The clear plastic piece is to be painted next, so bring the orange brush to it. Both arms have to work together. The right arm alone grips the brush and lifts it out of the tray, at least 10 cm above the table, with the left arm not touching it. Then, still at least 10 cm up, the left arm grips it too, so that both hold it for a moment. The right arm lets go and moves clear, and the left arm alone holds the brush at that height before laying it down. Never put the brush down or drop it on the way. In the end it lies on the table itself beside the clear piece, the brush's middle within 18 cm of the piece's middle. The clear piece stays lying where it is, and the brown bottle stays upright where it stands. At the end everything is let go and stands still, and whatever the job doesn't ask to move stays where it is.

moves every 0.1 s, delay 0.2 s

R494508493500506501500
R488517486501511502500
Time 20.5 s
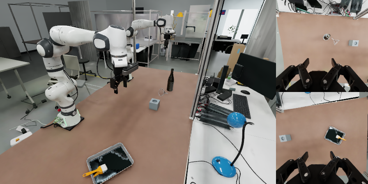C530 R472604429498600503447502415087e365546476 L584590662499600496464496407087e480548714

R475532472502522503500
R466544460503531503500
R459550452504536503500
R455552451504538503500
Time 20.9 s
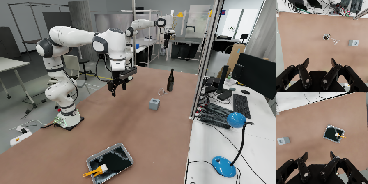C530 R467611423495600505434501425087e365546475 L584590662499600496464496407087e480548714

R455550453505539502500
R456548456506540501500
R457547456506540500500
R458547456506540500500
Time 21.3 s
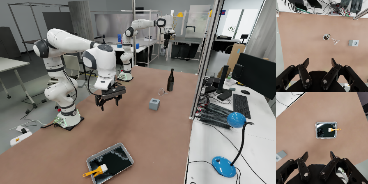C530 R455624408494599510413499451087e364547472 L584590662499600496464496407087e480548714

R459547456506540500500
R460548456506540499500
R461549455506540499500
R462550455506540499500
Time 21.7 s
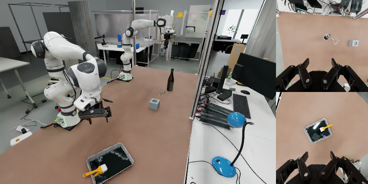C530 R441638393498598517401500489087e364547468 L584590662499600496464496407087e480548714

R463551455506540498500
R464552455506540498500
R466555456506540497500
R468558457506540497500
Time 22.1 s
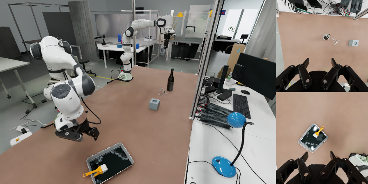C530 R429653378507597522404500528087e367549461 L584590662499600496464496407087e480548714

R472563461506540496500
R476568464505540496500
R485566474504534497500
R493561483503528498500
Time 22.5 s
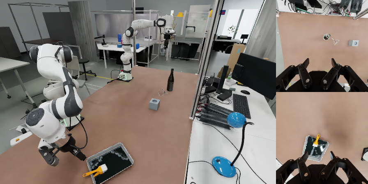C530 R419671365520595523423501563087e371554452 L584590662499600496464496407087e480548714

R502548492502518499500
R507536498501510499500
R507519499501506499500
R505508500500504499500
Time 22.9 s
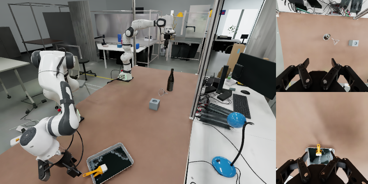C530 R416690360526594520441499581087e377559444 L584590662499600496464496407087e480548714

R503500498500503498500
R503497498500503498500
R502497498500503498500
R502497499500503499500
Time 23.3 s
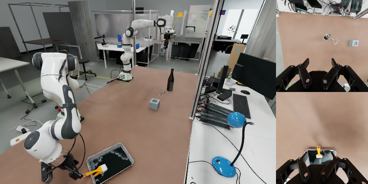C530 R417694360526594520442499582087e379561442 L584590662499600496464496407087e480548714

R502497499
R502497500
R502497500
R501497501
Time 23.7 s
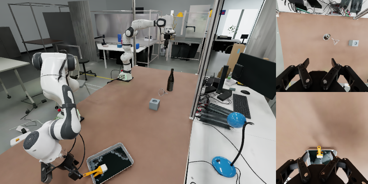C530 R417694360527594520444499583087e378561442 L584590662499600496464496407087e480548714

R500497501
R500497501
hold
hold
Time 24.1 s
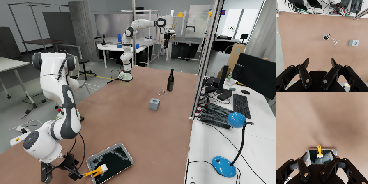C530 R417693360528594519445499583087e378561442 L584590662499600496464496407087e480548714

R499501502
R499501502
R499501502
R499501502
R499501502
R499501502
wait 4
R503509500
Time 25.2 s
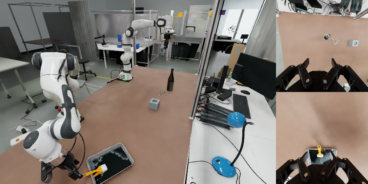C530 R418693360528594519445499583087e378561442 L584590662499600496464496407087e480548714

R507518501
R510526501
R510531499
R507529497499500499500
R505527496
R504524495
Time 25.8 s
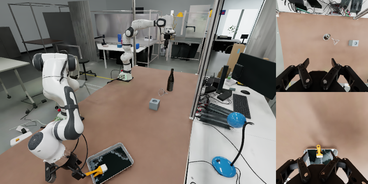C530 R420699363528594520445498584087e380562441 L584590662499600496464496407087e480548714

R503521495
R503519494
R503518494
R502514494
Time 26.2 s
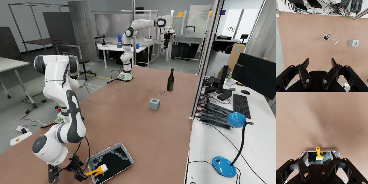C530 R421703363529594520446498584087e382564439 L584590662499600496464496407087e480548714

R502514494
R503515494
R502514493
R502513493
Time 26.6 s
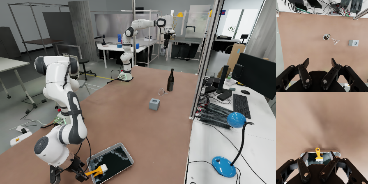C530 R422705364529594520446498584087e383565439 L584590662499600496464496407087e480548714

R501512493
R501510492
R501509492
R501508492498499499460
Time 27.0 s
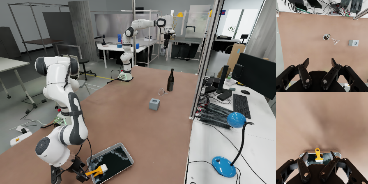C530 R422707364529594520446498584087e383566438 L584590662499600496464496407087e480548714

R501508492498499499460
R500507493499499500460
R501505494499499500460
R501503495500500500460
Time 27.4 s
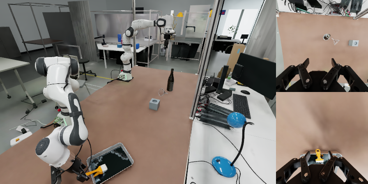C530 R422708364529594519445500584064e384567437 L584590662499600496464496407087e480548714

R502501497500500500460
R501499499500500500460
R500498500500500500465
R500498501500500500475
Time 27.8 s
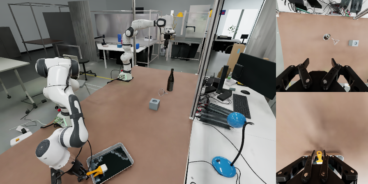C530 R423709362529594519445500583025e384568437 L584590662499600496464496407087e480548714

R500499502500500500481
R500499502500500500482
R500499502500500500482
R500499502
R500499502
R500499502
R500499502
R499499502
R499499502
R499499502
R499499502
R499499502
R499499502
R499499502
R499498501
R500498501
hold
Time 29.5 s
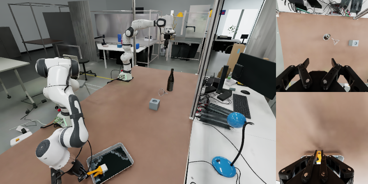C530 R423709362529594519445500583019e384568437 L584590662499600496464496407087e480548714

hold
hold
hold
R500492500
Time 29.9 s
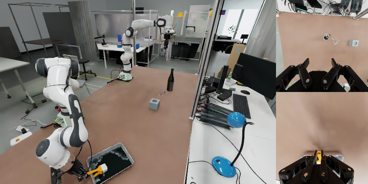C530 R423709362529594519445500584019e384567437 L584590662499600496464496407087e480548714

R500484501
R502468505
R503455511
R508442527502499501490
R513433541504498500490
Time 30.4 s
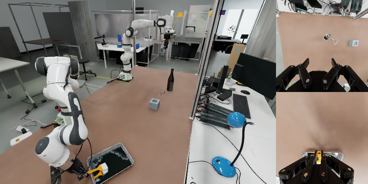C530 R424704362530594518444502583019e383565439 L584590662499600496464496407087e480548714

R519436557504497499490 L496502495500498500500
R522441566504496499490 L493505490500496500500
R523453574504496499490 L485510480500492500500
R524461578504495499490 L479513471500488500500
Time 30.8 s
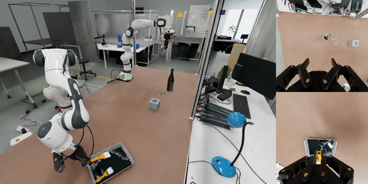C530 R430687372531593520441503581019e376556450 L584590662499600496464496407087e480548714

R525469580504495500490 L471518461500484499500
R526473580504495500490 L465521456500481499500
R527477578504496500490 L461523454500479499500
R527480576503496500490 L460523454501478499500
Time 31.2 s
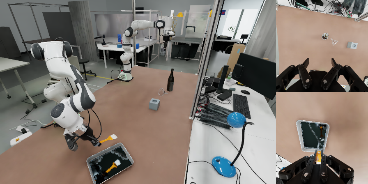C530 R439675395532591525436502577019e366549463 L579594653498600497475496403087e479548713

R527484574502496500490 L461524455500477499500
R529486573502497499490 L462524456500477499500
R531488572502497499490 L463525456500477499500
R533489572502498498490 L463525456500477499500
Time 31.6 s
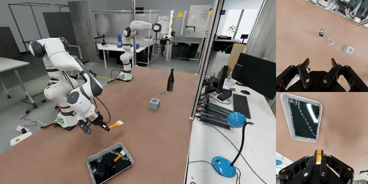C530 R449670420531590531430500571019e359546472 L568602638497600498496498400087e475547712

R535491572502498498490 L463525455500477499500
R536492572503498498490 L464525455500477499500
R536493572503498498490 L466526454500477499500
R537494571503498498490 L467527452500477499500
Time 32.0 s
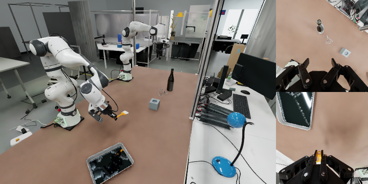C530 R458667444531588535425500566019e355545478 L556610624497600498519499402087e474547710

R537495571503497498490 L469528452500477499500
R538495572503497499490 L470529451500477499500
R540497572504497499490 L471529452501478499500
R542498572504498499490 L471529451501478498500
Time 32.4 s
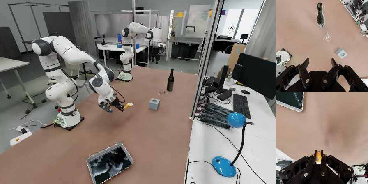C530 R467666468531587539421501561019e355545481 L545618609497600498540499408087e474548706

R546500572504497499490 L471529451501478498500
R549501572505497500490 L472528449500478498500
R551502573505497500490 L472527449500477499500
R553503574505497500490 L473527448499477499500
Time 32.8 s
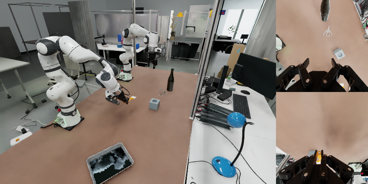C530 R475665491531585542417502556019e358545483 L534627596496600498559501419087e477550701

R554504575506497500490 L474527446499478499500
R554505577506497500490 L474527445499478499500
R555506577505498501490 L474528444500479499500
R555506578505500501490 L474528444499479499500
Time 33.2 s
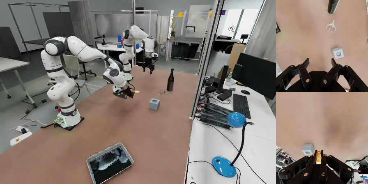C530 R485664514530583547414503551019e366547485 L523637582496600498576501435087e480553694

R552506571504501502490 L477525448499485499500
R548506563503502502490 L480523452499491499500
R541506548502502502490 L487516461499495499500
R536506537502502502490 L492512467499497499500
